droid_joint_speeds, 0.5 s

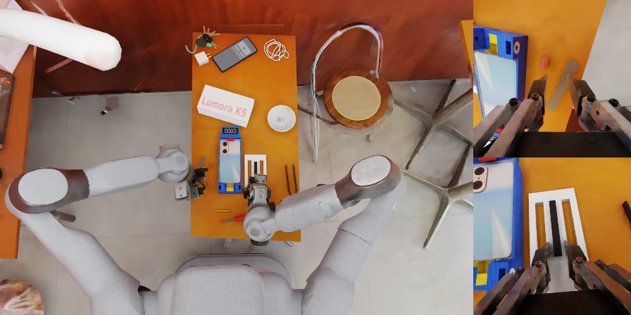R joints 32 57 -102 130 126 30 71, 390 -100 20, 59 -1 -81, -1 -100 0, 22. L joints -56 -57 108 -114 1 -13 40, 387 97 54, 4 -18 -98, -15 97 -19, 27. Camera 118 -30 1391, 25 0 -97, -1 -100 0

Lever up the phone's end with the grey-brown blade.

[0.00, 0.00, 0.00, 0.00, 0.00, 0.00, 0.00, 0.75, -0.05, -0.13, 0.03, -0.09, 0.43, 0.01, 0.05, 0.68]
